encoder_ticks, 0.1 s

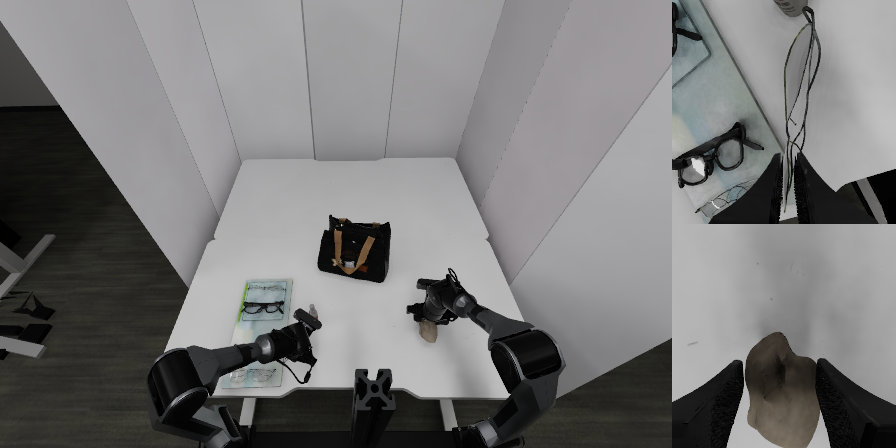R joints 13 97 -56 -8 46 29, 311 -235 80, 14 -3 -99, -14 -99 1, 51. L joints -51 84 -43 26 53 -36, 208 176 93, 24 19 -95, -48 -83 -28, 8. Camera -126 27 973, 69 2 -72, 1 -100 -2
2198,3148,1413,1955,2576,2378,51,1472,2998,1563,2345,2656,1641,8

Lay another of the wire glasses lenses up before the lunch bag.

2198,3148,1413,1955,2576,2378,41,1336,3063,1537,2450,2688,1542,1
